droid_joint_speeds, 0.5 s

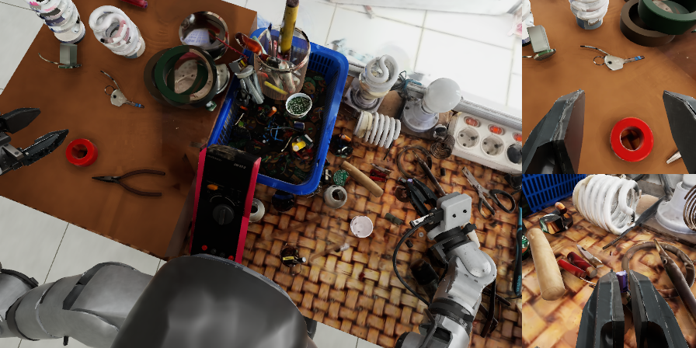R joints -24 -41 7 44 34 -15 58, 341 -218 37, 69 67 -30, 69 -72 -1, 8. L joints 32 56 84 -15 -29 59 -74, 163 378 198, 83 -19 -52, -20 -98 4, 55. Camera 112 6 689, 20 8 -98, 38 -92 0

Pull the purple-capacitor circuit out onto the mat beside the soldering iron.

[0.00, 0.00, 0.00, 0.00, 0.00, -0.01, 0.00, 1.00, 0.02, -0.03, 0.04, 0.06, 0.04, -0.04, -0.01, 0.30]
